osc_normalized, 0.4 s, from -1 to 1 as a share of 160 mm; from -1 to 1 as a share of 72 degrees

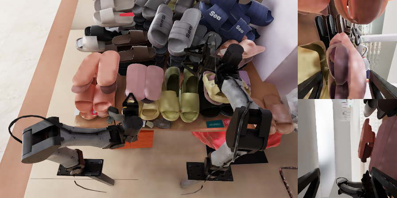R 404 -170 343, 27 96 1, -2 1 -100, 79. L 267 68 200, 99 9 -9, 9 -6 99, 72. Camera -134 -35 881, 52 3 -86, 3 -100 -1

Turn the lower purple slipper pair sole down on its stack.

[0.000, 0.000, 0.000, 0.000, 0.000, 0.000, -0.62, -0.014, -0.005, -0.023, -0.003, -0.002, -0.006, -0.95]
